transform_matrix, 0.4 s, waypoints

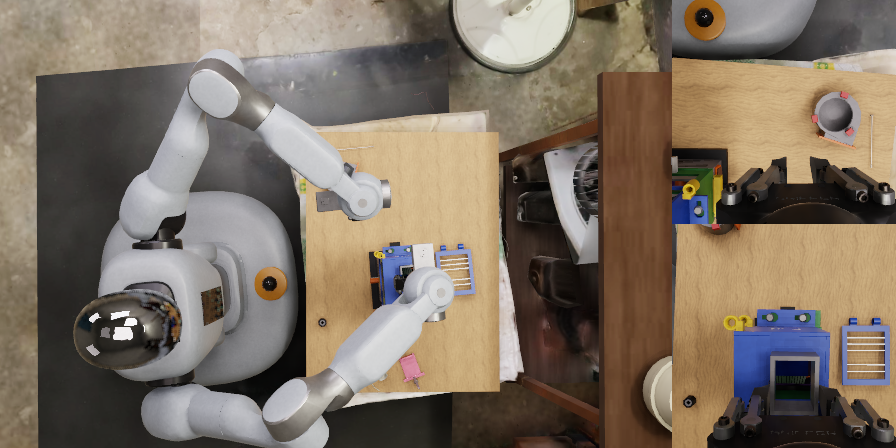R 543 -9 292, -1 0 -100, 100 -4 -1, 44. L 433 190 252, 0 1 -100, 2 100 1, 23. Camera 343 132 1992, 2 1 -100, 99 -12 2
right matrix: 0.044 0.999 -0.009 0.543 0.999 -0.044 -0.001 -0.009 -0.001 -0.009 -1.000 0.292; gripper: 0.044
left matrix: -1.000 0.024 -0.005 0.433 0.024 1.000 0.005 0.190 0.005 0.005 -1.000 0.252; gripper: 0.023

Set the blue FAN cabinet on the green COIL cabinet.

right matrix: 0.042 0.999 0.000 0.552 0.999 -0.042 -0.003 -0.009 -0.003 0.000 -1.000 0.291; gripper: 0.000
left matrix: -1.000 0.024 -0.006 0.434 0.024 1.000 0.006 0.189 0.006 0.006 -1.000 0.252
